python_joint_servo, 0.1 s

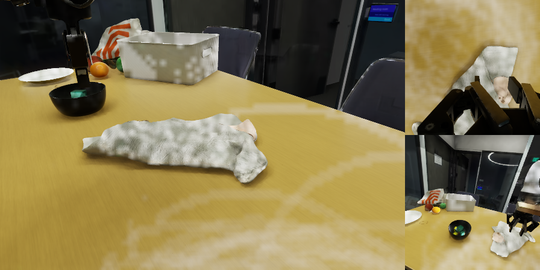R joints 2 -5 22 -129 1 122 52, 455 205 186, -4 0 -100, 49 87 -2, 47. Camera 164 -322 338, 70 54 -47, 60 -80 -3
arm.servo_j([0.031, -0.092, 0.387, -2.247, 0.015, 2.132, 0.914])
arm.gripper.move(0.047)

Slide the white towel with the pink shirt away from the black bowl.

arm.servo_j([0.044, 0.013, 0.408, -2.168, -0.040, 2.164, 1.033])
